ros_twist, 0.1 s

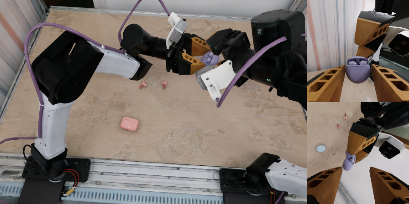R 245 -133 313, 72 39 -58, 30 58 76, 59. L 257 -109 279, -37 -91 19, -92 39 9, 49. Camera -125 8 716, 48 1 -87, 6 -100 2

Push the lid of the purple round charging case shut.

right_twist: {linear: {x: 0.002, y: 0.000, z: -0.003}, angular: {x: 0.00, y: 0.00, z: 0.00}}
right_gripper: {position: 0.059}
left_twist: {linear: {x: 0.012, y: 0.004, z: -0.013}, angular: {x: -0.02, y: -0.03, z: 0.01}}
left_gripper: {position: 0.045}
